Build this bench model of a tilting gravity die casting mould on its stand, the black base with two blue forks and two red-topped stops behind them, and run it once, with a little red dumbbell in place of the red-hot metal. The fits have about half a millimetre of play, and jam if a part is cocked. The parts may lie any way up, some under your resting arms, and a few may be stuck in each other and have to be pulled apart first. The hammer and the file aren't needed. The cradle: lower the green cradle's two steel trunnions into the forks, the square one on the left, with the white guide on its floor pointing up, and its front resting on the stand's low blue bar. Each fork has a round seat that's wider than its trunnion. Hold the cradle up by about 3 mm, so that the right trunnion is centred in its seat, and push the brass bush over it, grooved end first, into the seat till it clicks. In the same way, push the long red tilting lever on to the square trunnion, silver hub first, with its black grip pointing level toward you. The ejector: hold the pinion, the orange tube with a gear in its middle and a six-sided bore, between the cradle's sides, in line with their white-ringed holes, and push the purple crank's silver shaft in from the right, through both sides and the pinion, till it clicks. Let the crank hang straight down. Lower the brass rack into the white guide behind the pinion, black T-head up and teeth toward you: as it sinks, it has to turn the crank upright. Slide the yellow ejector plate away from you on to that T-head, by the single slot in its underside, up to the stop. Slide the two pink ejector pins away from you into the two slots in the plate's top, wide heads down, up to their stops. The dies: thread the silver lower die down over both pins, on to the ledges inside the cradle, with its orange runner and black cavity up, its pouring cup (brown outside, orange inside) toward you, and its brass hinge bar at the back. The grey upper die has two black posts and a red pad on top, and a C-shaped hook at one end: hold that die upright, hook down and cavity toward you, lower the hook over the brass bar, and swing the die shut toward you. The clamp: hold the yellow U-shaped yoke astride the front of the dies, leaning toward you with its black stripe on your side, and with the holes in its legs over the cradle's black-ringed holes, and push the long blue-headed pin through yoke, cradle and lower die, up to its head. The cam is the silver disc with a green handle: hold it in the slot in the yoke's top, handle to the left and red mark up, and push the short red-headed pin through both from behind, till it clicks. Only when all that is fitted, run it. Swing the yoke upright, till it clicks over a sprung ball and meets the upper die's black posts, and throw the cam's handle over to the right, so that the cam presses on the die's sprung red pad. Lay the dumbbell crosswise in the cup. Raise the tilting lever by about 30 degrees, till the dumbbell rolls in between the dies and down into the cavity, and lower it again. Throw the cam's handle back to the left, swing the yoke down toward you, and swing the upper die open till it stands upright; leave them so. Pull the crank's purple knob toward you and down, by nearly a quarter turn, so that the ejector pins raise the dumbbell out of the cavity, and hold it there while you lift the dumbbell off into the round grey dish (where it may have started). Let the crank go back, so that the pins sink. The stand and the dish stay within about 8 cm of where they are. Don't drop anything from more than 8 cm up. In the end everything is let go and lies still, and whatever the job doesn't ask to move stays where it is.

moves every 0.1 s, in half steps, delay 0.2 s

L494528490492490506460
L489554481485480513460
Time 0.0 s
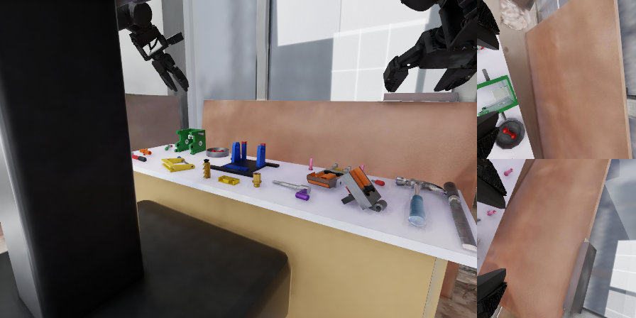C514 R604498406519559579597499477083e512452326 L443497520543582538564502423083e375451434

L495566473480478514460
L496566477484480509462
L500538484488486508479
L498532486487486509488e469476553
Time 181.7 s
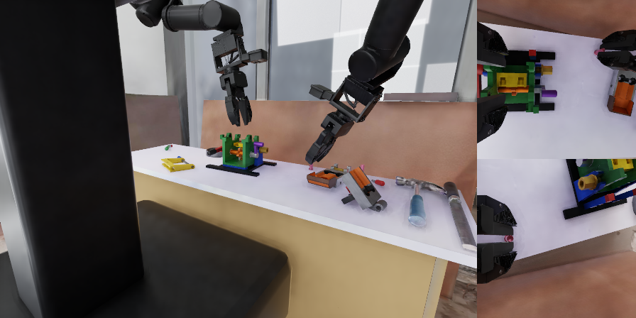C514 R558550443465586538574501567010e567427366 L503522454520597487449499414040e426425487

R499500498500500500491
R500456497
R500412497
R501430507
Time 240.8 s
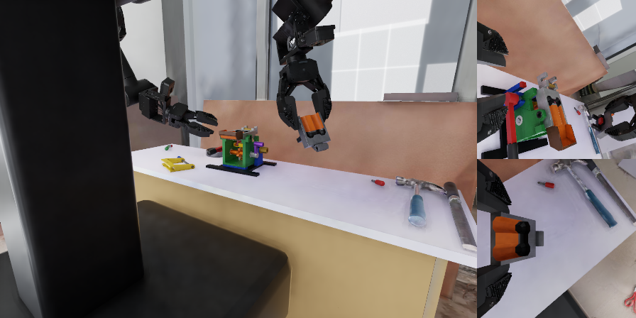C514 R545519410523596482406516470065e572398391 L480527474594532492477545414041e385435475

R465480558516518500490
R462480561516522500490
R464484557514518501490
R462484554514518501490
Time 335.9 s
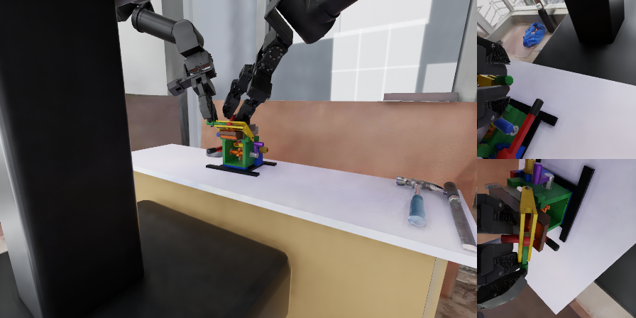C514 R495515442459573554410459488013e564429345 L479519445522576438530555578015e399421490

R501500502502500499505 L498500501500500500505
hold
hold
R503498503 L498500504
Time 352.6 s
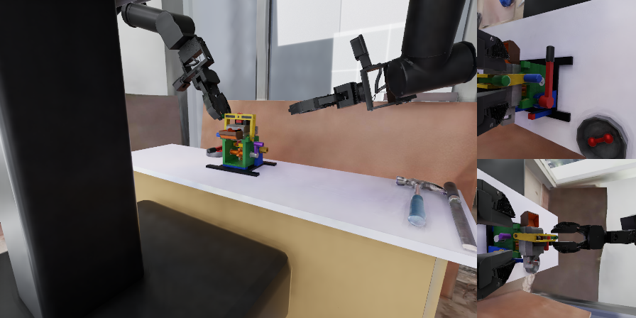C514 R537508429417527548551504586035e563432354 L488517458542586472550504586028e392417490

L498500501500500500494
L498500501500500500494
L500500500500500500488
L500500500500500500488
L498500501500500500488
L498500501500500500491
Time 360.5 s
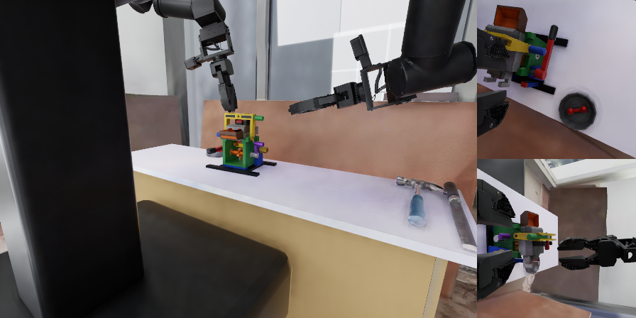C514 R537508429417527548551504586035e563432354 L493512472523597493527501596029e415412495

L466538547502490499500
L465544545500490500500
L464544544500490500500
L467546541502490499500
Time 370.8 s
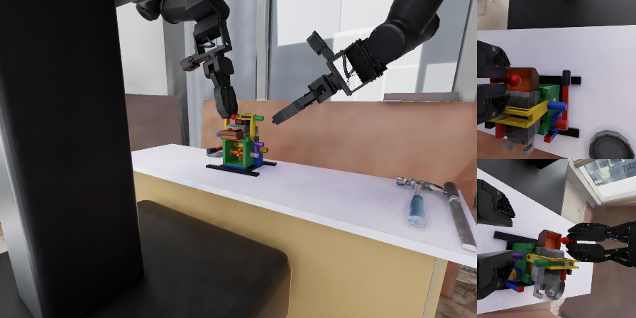C514 R525516425423557529536500593035e571418349 L494514439522597487550500587007e426419490

L504508489
L504508492499502498493
L503506495
L500504497
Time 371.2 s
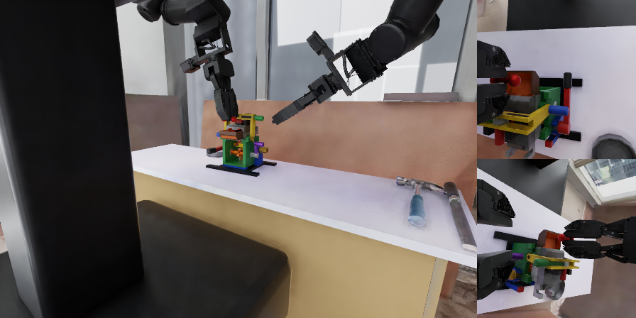C514 R525516425423557529536500593035e571418349 L494515437522597487551500586007e427420489

hold
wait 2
L502504499
L502510499500502500493
L502512499
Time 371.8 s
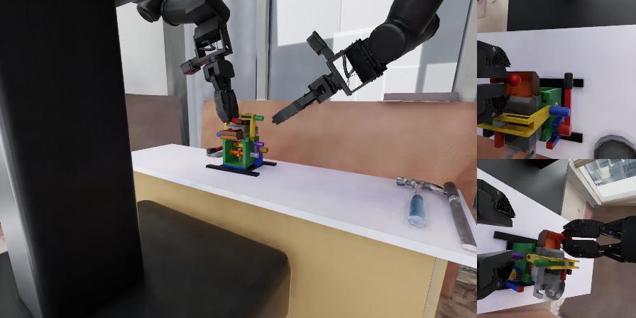C514 R525516425423557529536500593035e571418349 L494516437522596486551500586007e427421489

L502510499
L502510499501502502493
L502510499
L502512499
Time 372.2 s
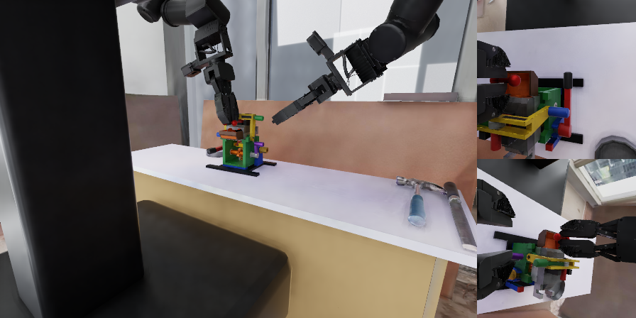C514 R525516425423557529536500593035e571418349 L494518437522597486552500586007e427421489

L502512499
L500510497
L502510499
L502510499
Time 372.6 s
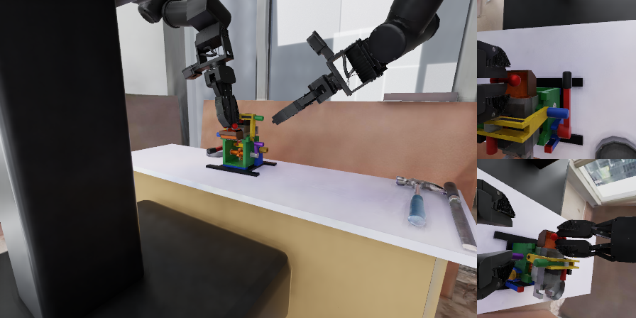C514 R525516425423557529536500593035e571418349 L495520437522597487552500585007e428422488

L502504499
hold
hold
hold
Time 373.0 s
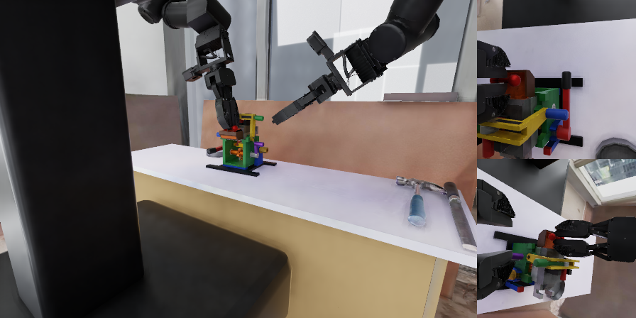C514 R525516425423557529536500593035e571418349 L495522437522597487552500585007e429422488

L500500500498502501514
L500500500498502501505
L503500503
hold
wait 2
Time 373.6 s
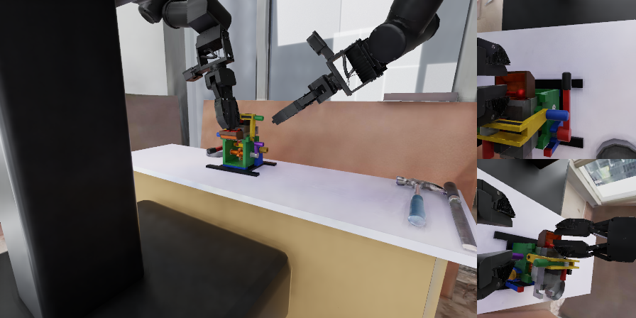C514 R525516425423557529536500593035e571418349 L495522436521597486553501585013e429422488

L500498503502498499500
L501498504
L497490503
L497480503
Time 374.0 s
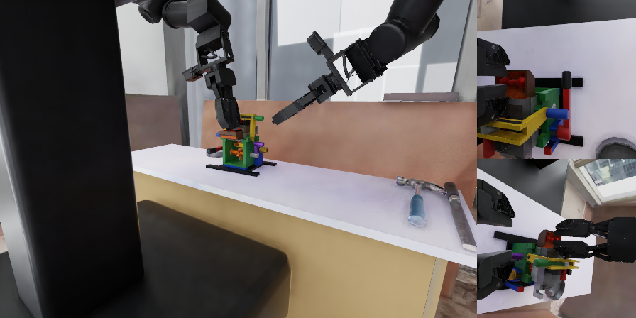C514 R525516425423557529536500593035e571418349 L495522437521597486553500585012e429422488

L497474505
L495472507
L492460509
L492448509
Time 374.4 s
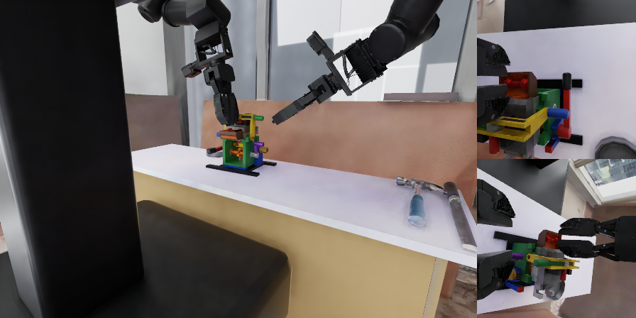C514 R525516425423557529536500593035e571418349 L494518437521597486553501585012e427421489

L492438509497494490500
L488432510492488481500
L485454507485482476500
L491472505482480473500
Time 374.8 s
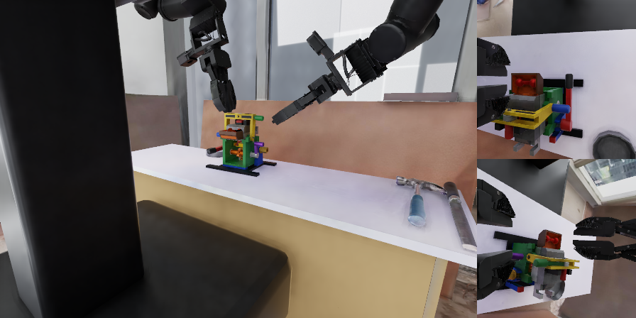C514 R525516425423557529536500593035e571418349 L492507438526595485550500586012e421417492

L483490501482478476500
L482496500483476477500
L479502497485474479500
L480504496484474482500
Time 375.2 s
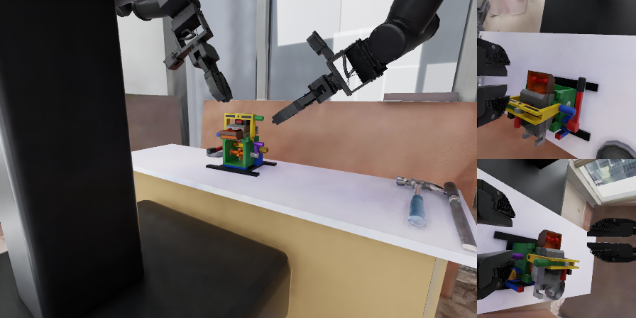C514 R525516425423557529536500593035e571418349 L491501439547586480537502593012e399416492

L479508494484472485500
L480508498486470483500
L479512497487468485500
L479516497487468488500
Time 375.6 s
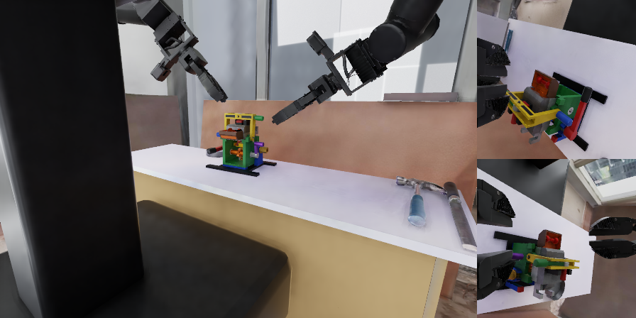C514 R525516425423557529536500593035e571418349 L489501439563576482518508598012e382417486

L479518497487468490500
L479520500489466493500
L480524496490466495500
L480526496490466495500
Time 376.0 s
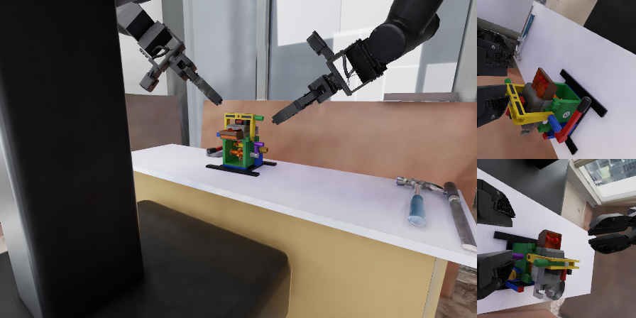C514 R525516425423557529536500593035e571418349 L486503440574567493496515599012e373419480

L482528494492464496500
L482528494493464498500
L484530490496464501500
L484534493497464503500
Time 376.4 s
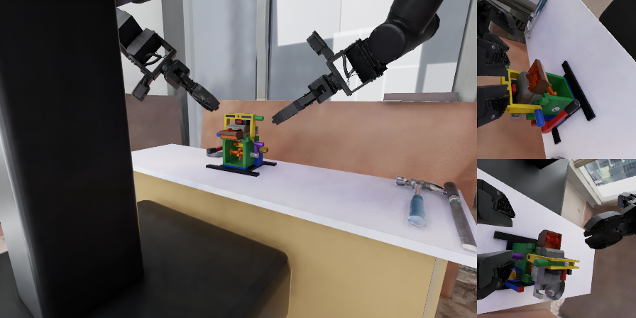C514 R525516425423557529536500593035e571418349 L483508441576564510470521593012e371425474

L487536490498466504500
L486538496500464506500
L489538496501464507500
L486542496502466512500
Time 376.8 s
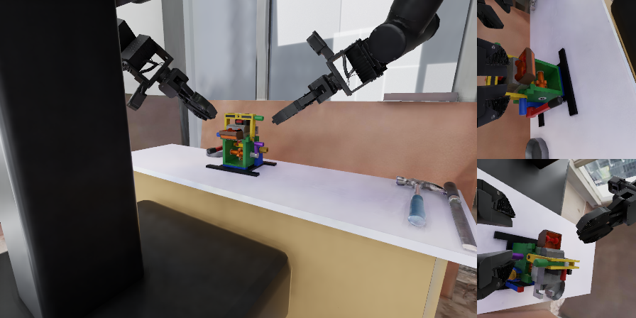C514 R525516425423557529536500593035e571418349 L480515441569566529446520582012e374435467

L489546496503470513500e523550444
L490544498505474512500e523542447
L490536501503480510500
L493528501502484509500
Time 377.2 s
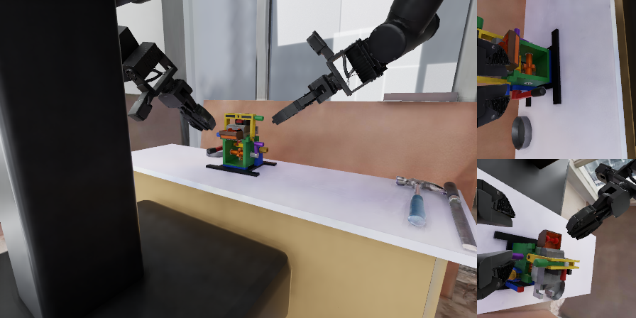C514 R525516425423557529536500593035e571418349 L477524441555570546427513567012e379445457

L494524502504488507500
L497520500502492506500
L497516503502492506500
L497512503503492503500
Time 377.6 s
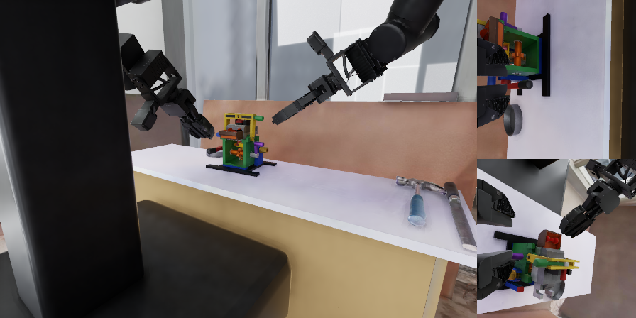C514 R525516425423557529536500593035e571418349 L475529441545572553420507559012e383450451

L498512501503494503500
L497512500501494504500
L498510501501494504500
L497512503501496504500
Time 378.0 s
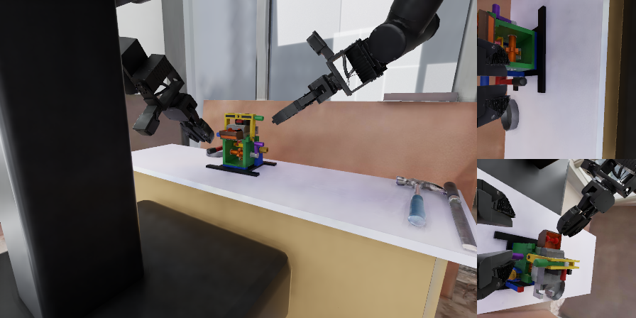C514 R525516425423557529536500593035e571418349 L475532441540572556417504555012e385452448

L498508501
hold
hold
hold
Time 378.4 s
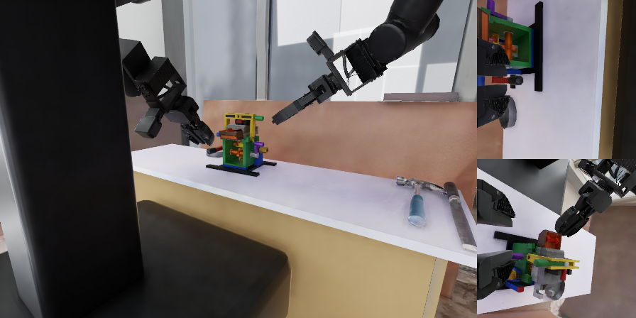C514 R525516425423557529536500593035e571418349 L474534441538573557416502554012e387453447

hold
L501504504500498500521
L502506506502498499521
L504506507502500499516
L505508506500500500506
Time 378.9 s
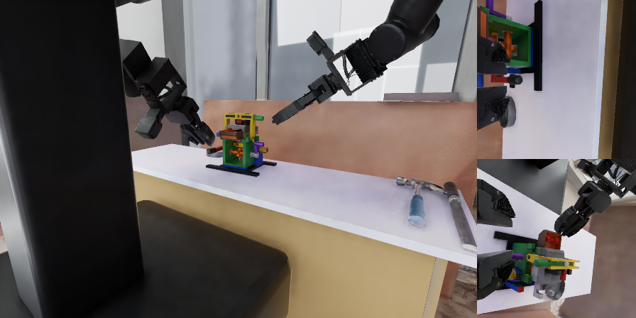C514 R525516425423557529536500593035e571418349 L474534441537573558415501553022e387453447

L506508508
L508506509
L506506510
L506506510
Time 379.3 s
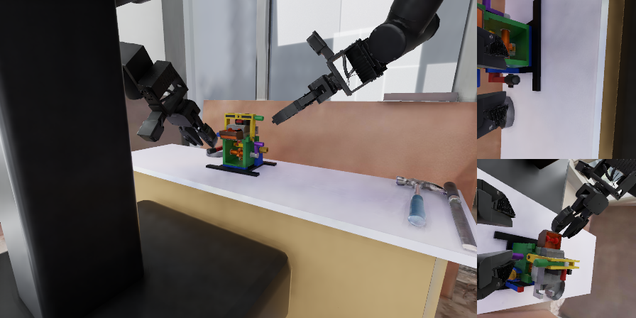C514 R525516425423557529536500593035e571418349 L475536442537573558415501553032e388454446

L508506509502500499500
L508506509
L506506508
L506508510
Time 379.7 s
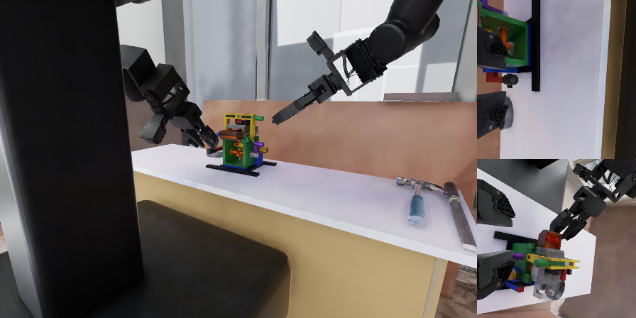C514 R525516425423557529536500593035e571418349 L476538444537572558415501553032e389454446

L506508510502498499500
L506506510
L506506508
L506506508
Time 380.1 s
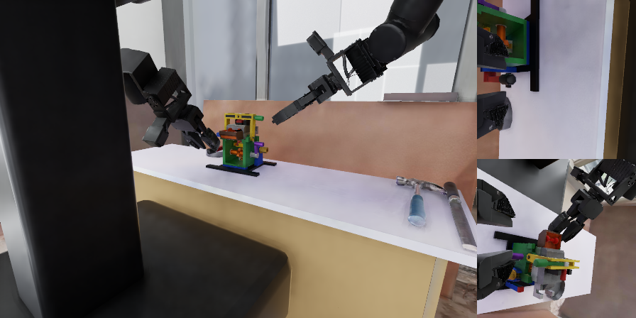C514 R525516425423557529536500593035e571418349 L477539445537572559415501552032e390454446

L506506508500500497500
L508506509
L505508509
L506506508
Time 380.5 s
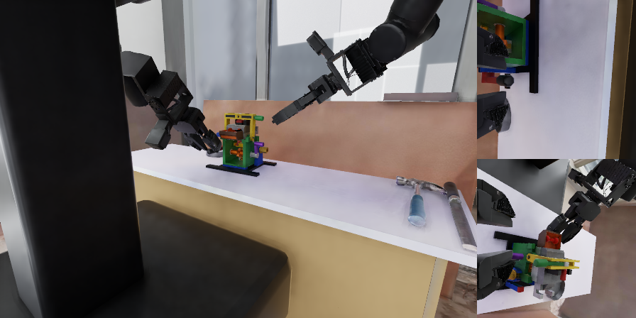C514 R525516425423557529536500593035e571418349 L478541446538572559415502552032e390455446

L506504508
L505502506
L503500503
L503498503
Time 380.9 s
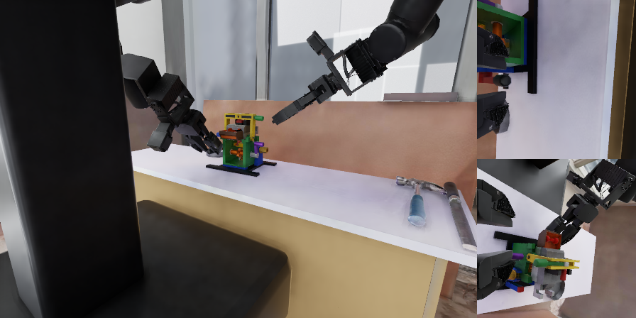C514 R525516425423557529536500593035e571418349 L478542447538572559415502552032e391455446

L503498503
hold
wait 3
L500498500502500499494
L500500500502500499494
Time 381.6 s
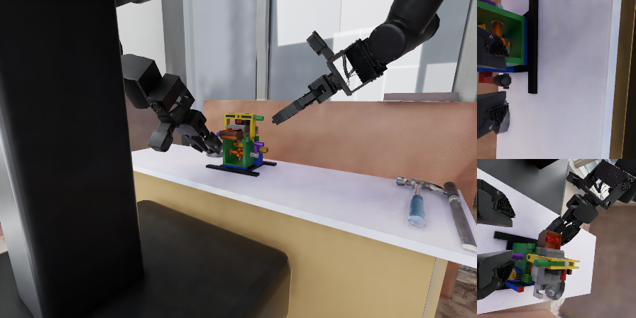C514 R525516425423557529536500593035e571418349 L479542448538571559415502552032e391455446

L499502498501500502488
L500502497501500502488
L500500497500500500488
L499500498500500500488
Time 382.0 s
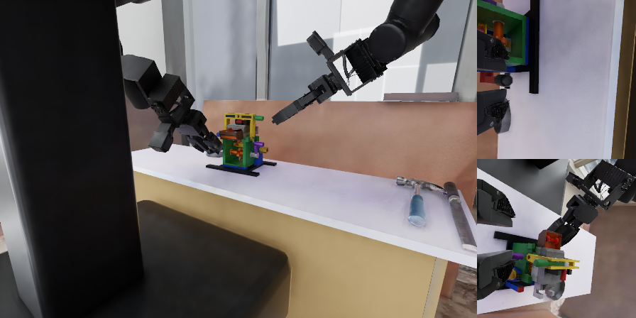C514 R525516425423557529536500593035e571418349 L479542448538571560415502552023e391455445

L499500498500500500490
L499500498500500500491
L499500498500500500494
L499500498500500500494
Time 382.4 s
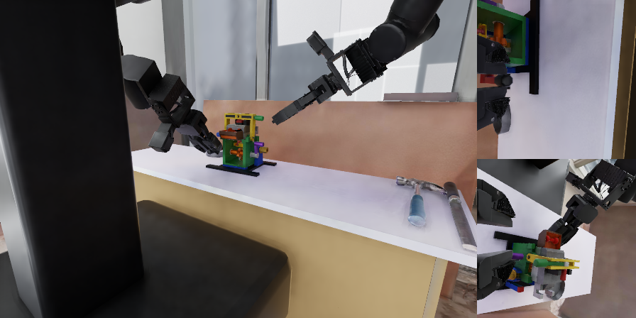C514 R525516425423557529536500593035e571418349 L479542448538571560415502552017e392455445

L499500498500500500504
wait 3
L500488500488500508500
L500476500476500515500
L503470503470500517500
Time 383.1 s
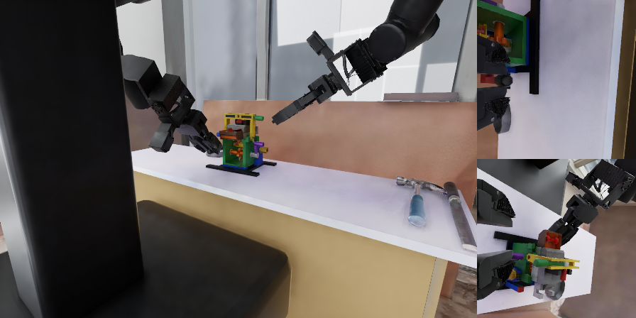C514 R525516425423557529536500593035e571418349 L479541448537572559414502552017e391455446

L504468505470500517500
L506468508472500516500
L508466509472500516500
L510466512470500517500
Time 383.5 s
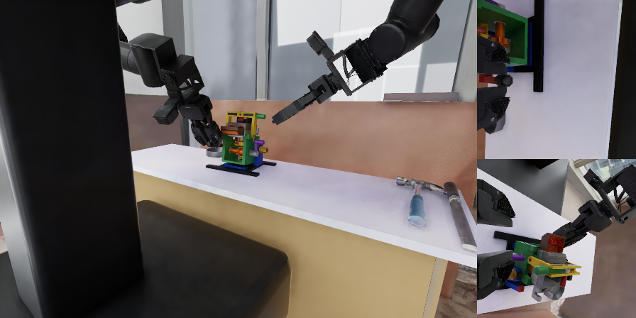C514 R525516425423557529536500593035e571418349 L479536448527587542414502551017e391451456

L512466514470502517500
L513468518472502516500
L513468518470500515500
L512480514484500509500
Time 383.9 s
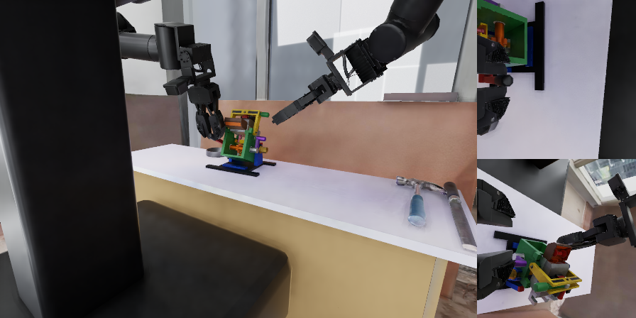C514 R525516425423557529536500593035e571418349 L480530450514597521414501551017e394447465

L508490509
L505496503
L505498503
L505498503
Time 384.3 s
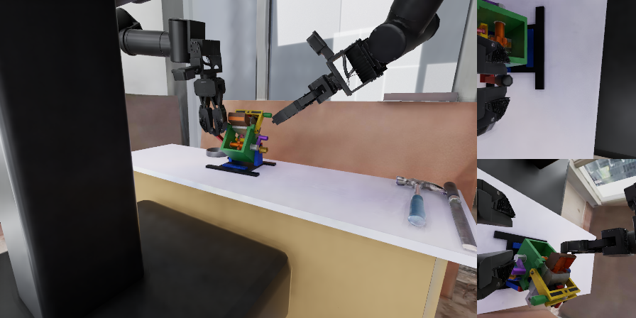C514 R525516425423557529536500593035e571418349 L480528451508599511414501551017e397445469

L505498503
L505498503
L505498503
L505498503
L504498502
L502508496513500491500
L498520491525500484500
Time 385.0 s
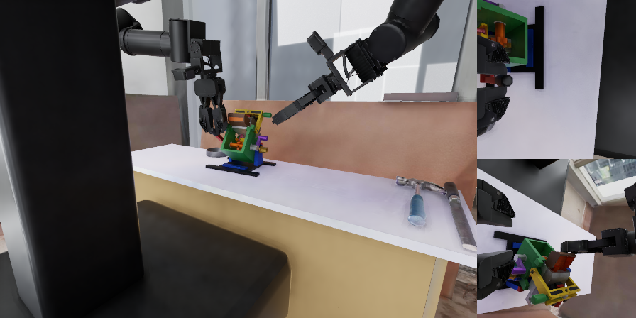C514 R525516425423557529536500593035e571418349 L480528451508599511414501551017e396445468

L493528485528500481500
L493528485527500482500
L494530487527500482500
L495530488528498481500
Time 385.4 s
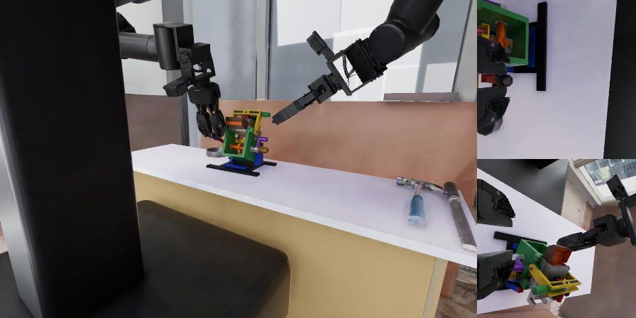C514 R525516425423557529536500593035e571418349 L480531450519594529414501552017e393448463

L497528490525498484500
L496524493521500487500
L498520494518500490500
L499510496510500494500
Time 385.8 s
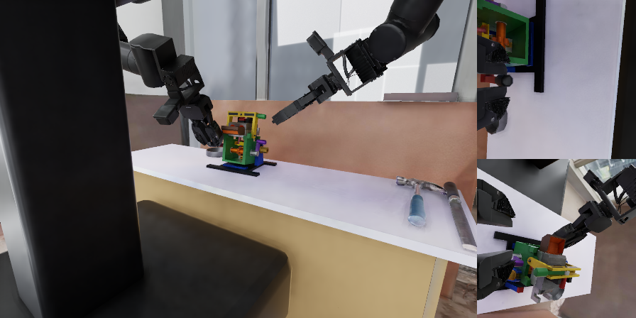C514 R525516425423557529536500593035e571418349 L479537449529583547414502551017e390451454

L499508496508500494500
L499510496509500492500
L500510494510500494500
L499510496509500495500
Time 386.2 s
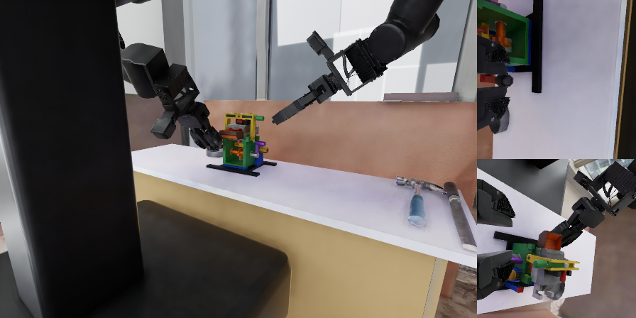C514 R525516425423557529536500593035e571418349 L479540448534577554414502552017e391453450

L499510496509500495500
L499510496508500494500
L499506496
L499502496
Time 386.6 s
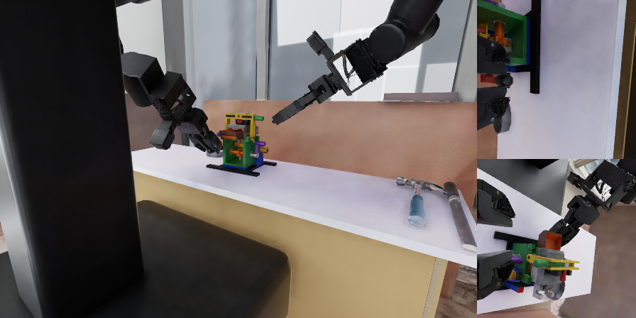C514 R525516425423557529536500593035e571418349 L479542448537571559414502552017e391455446

hold
hold
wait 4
R500500500500500500496 L500502497500500500515
L500502497500500500515
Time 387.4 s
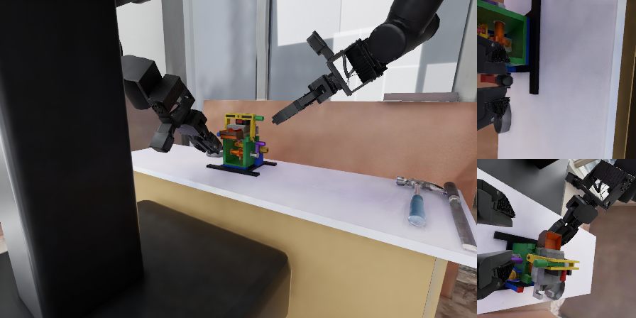C514 R525516425423557529536500593035e571418349 L479542448538570560414502552017e391455445

L498502501501500502512
L501500507501500502505
L501500507
L501498507
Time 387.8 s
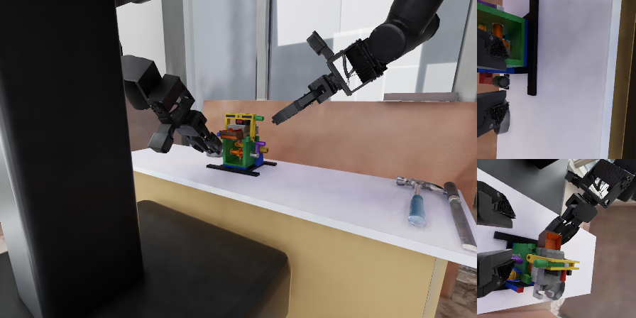C514 R525516425423557529536500593032e571418349 L479542447538571560415502552030e392456444

L501498507
L499498508
R496492520504508507500 L489480493
R491486536505514512500 L480466480
R489490536505514512500 L481466474
R491496521504508507500 L488482489
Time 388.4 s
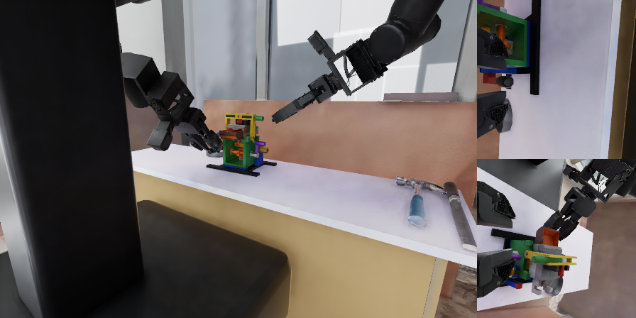C514 R525514427423554533540500592032e571418349 L478539446538571560414502552031e391455445

R493496514502506506500 L490484495
R493494519504508507500 L489480496
R493494519504508507500 L491480492
R493496514502506506500 L490484495
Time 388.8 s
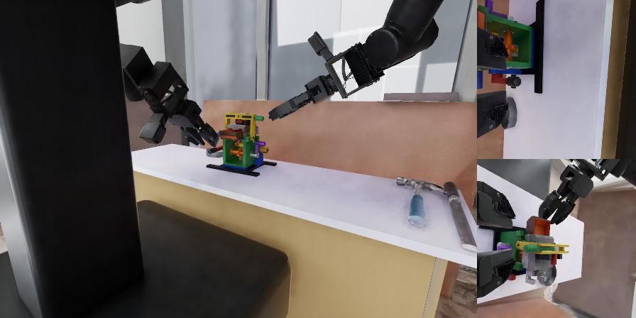C514 R523513432422549540546501589032e570420350 L476535442538571560415502552031e388454445

R495496512501504504500 L492488496
R493496511503504503500 L493492498
R495498510503504503500 L494492500
R494498508 L494492502
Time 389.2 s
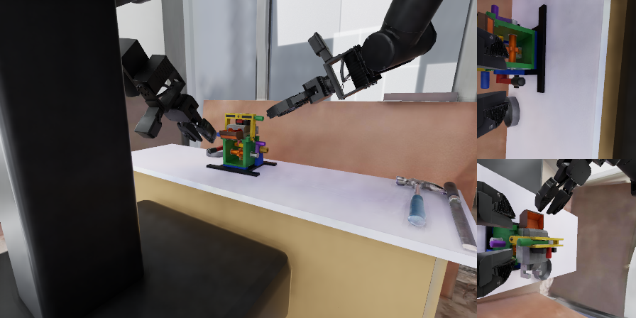C514 R523512435422546544549501587032e570422351 L475532439538571560415502552031e387454445

R495496510501504504500 L494492502
R495496510 L494492502
R495500504 L494496502
R497500503 L497500505
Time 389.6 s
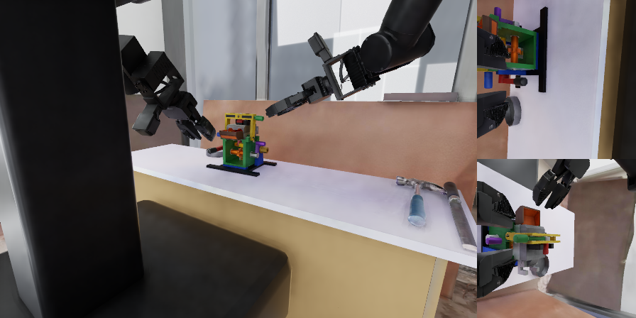C514 R522511437423544546552501586032e569422351 L474530438538571560415502552031e386454445

L498500507
L498500507
L498500507
L498500507
L498500507
L498500507
L500500506
